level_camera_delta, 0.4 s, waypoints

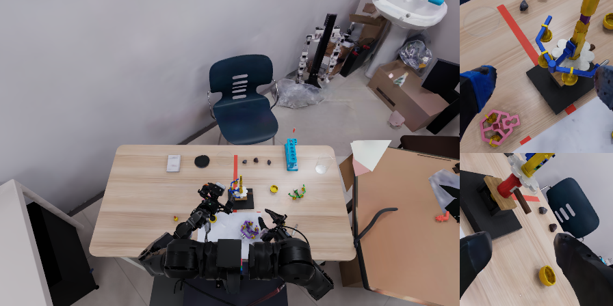R 125 1142 394, -56 9 82, 49 -76 42, 45. L -41 1064 469, 43 49 75, 85 7 -53, 79. Camera 1249, -1 85 53, 100 2 0

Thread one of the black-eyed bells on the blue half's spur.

R527513482475538525499 L501499499500500500501
